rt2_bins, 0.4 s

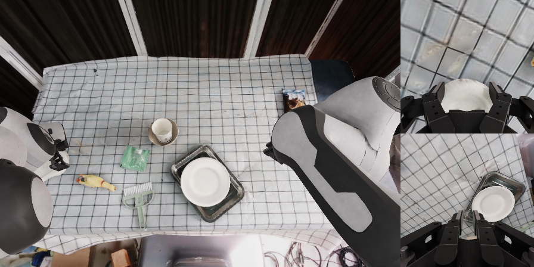R 463 -203 251, 7 29 -95, -88 46 7, 16. L 491 518 23, 0 1 -100, -89 -46 -1, 66. Camera 233 -17 865, 40 2 -92, 3 -100 -1

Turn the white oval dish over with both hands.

0 128 128 128 128 128 128 206 110 153 128 128 128 128 57
